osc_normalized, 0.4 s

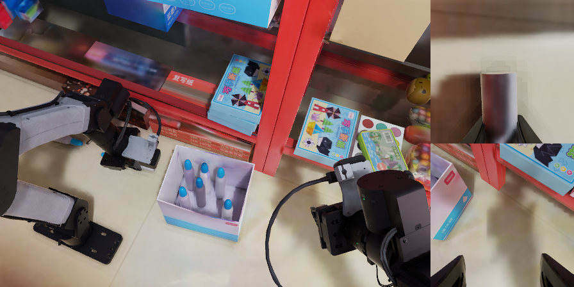R 182 -154 232, 50 39 -77, 62 -78 0, 57. L 206 275 15, 11 -32 -94, -99 -13 -7, 22. Camera -78 -51 811, 45 19 -87, 39 -92 0

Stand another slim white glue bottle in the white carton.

[-0.017, 0.046, 0.014, -0.005, -0.035, 0.052, -0.19, -0.020, 0.015, 0.183, -0.083, 0.039, 0.230, 1.00]
